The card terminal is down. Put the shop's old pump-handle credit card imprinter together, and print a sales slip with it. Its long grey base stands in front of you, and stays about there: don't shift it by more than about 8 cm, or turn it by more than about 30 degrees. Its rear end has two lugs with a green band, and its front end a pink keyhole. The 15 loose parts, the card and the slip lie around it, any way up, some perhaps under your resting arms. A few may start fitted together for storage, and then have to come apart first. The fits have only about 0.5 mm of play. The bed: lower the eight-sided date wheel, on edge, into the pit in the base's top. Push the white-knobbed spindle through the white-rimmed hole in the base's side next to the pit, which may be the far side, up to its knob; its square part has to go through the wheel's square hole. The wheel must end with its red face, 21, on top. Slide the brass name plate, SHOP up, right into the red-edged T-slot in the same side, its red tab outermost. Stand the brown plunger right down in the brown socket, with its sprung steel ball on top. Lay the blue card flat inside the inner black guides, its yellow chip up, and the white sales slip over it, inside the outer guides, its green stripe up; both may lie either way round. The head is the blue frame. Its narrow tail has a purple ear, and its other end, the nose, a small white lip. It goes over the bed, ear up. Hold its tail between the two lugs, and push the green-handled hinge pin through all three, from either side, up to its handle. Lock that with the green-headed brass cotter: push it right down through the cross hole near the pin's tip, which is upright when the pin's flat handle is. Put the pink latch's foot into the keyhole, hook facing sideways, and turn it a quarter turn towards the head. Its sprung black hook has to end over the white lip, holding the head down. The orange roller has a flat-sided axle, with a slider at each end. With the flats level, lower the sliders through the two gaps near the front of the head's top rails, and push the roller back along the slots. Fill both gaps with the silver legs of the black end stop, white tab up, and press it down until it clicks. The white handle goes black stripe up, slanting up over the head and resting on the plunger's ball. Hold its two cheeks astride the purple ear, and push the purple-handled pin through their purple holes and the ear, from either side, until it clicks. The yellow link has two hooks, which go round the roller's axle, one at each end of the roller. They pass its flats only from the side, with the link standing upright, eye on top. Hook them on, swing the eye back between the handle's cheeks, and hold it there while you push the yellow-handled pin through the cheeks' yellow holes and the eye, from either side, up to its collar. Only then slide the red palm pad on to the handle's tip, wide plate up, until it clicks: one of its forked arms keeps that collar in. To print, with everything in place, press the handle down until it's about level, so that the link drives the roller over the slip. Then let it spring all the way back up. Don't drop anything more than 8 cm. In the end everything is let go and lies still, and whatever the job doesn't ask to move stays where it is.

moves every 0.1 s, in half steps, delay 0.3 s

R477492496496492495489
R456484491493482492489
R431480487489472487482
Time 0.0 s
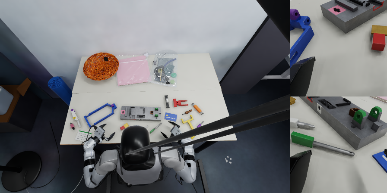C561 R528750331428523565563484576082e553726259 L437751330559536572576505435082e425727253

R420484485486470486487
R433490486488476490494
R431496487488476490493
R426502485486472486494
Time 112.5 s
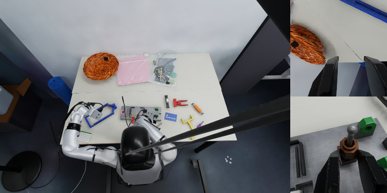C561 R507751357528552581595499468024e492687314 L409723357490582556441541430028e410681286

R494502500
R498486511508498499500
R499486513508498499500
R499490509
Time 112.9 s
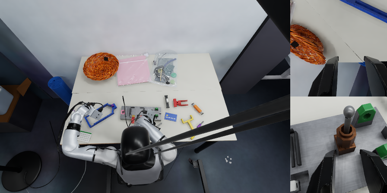C561 R507753355527556578595498468027e492687314 L409723357490582556441541430028e410681286

R500494504
R501496502
hold
hold
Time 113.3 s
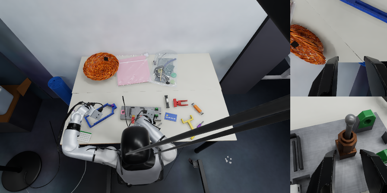C561 R506752356526554580595499470027e492687314 L409723357490582556441541430028e410681286

hold
R494480483
R490460467
R491458452493506505500
R496470442485512512500
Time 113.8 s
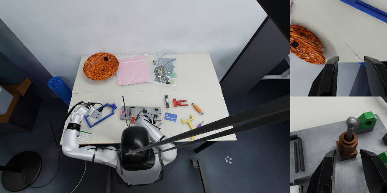C561 R506750356525553581596500471027e492685313 L409723357490582556441541430028e410681286

R495490440477518519508
R495504440473522525508e514454493
R489516442470524528500e516462496
R487522441471526530500
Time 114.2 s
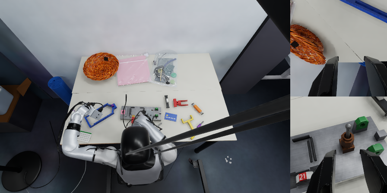C561 R504742349526557578594505465030e493676311 L409723357490582556441541430028e410681286

R483522442471526530500
R480518441472526529500
R475514443472526529508
R473512444473526531508
